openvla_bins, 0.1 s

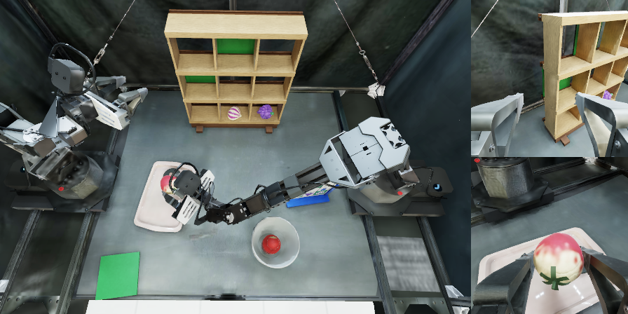R -186 81 659, -84 -26 47, 47 -78 40, 46. L -247 -170 548, 53 -65 54, 84 48 -24, 60. Camera 723, 2 -46 -89

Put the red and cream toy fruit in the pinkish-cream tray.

120 137 128 128 124 120 170 128 128 128 128 128 128 255
